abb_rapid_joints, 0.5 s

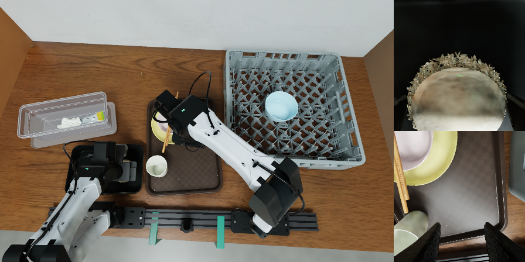R joints 48 107 96 -78 5 54, 253 -4 169, 9 -4 -99, -13 -99 3, 45. L joints 1 60 19 -35 -1 0, 171 259 20, 25 2 -97, 3 -100 -1, 88. Camera 35 -22 841, 35 0 -94, 4 -100 1
T_ROB_R: MoveAbsJ [47.9,106.7,95.9,-77.7,5.4,54.0], vmax, fine, tool0;
T_ROB_R: g_MoveTo 44.8;
T_ROB_L: MoveAbsJ [0.9,60.1,18.7,-34.7,-0.7,0.0], vmax, fine, tool0;
T_ROB_L: g_MoveTo 87.6;

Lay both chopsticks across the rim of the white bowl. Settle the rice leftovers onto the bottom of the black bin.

T_ROB_R: g_MoveTo 46.0;
T_ROB_L: MoveAbsJ [1.2,54.7,25.3,-44.4,-0.2,-0.5], vmax, fine, tool0;
T_ROB_L: g_MoveTo 95.4;
